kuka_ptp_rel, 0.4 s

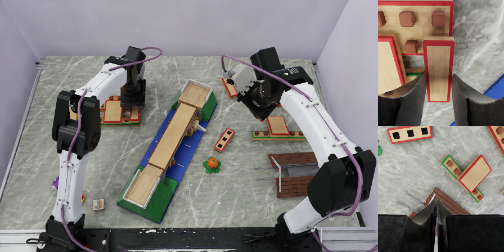R joints 16 89 85 -65 -2 -32, 324 -224 202, 36 14 -92, 72 -67 18, 0. L joints -19 132 110 -55 -4 -17, 459 161 42, 27 -2 -96, -1 -100 2, 31. Camera -189 9 974, 52 -4 -85, -2 -100 3

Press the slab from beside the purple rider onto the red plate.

L: PTP_REL {A1 -0.03, A2 0.02, A3 -0.22, A4 0.25, A5 -0.02, A6 -0.03}
L: GRIP(0.0)
